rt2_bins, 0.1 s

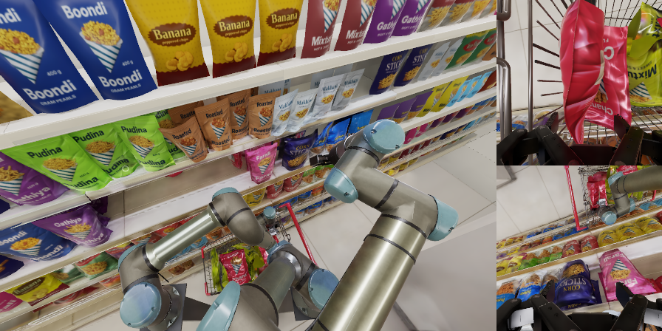R 373 -366 425, 48 0 -87, -1 100 0, 87. L 426 -219 -381, 1 -7 -100, -19 98 -7, 81. Camera -61 -57 972, 63 -3 -77, -7 -100 -2

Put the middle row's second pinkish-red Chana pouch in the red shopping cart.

0 128 128 128 128 128 128 1 128 128 127 128 128 128 16
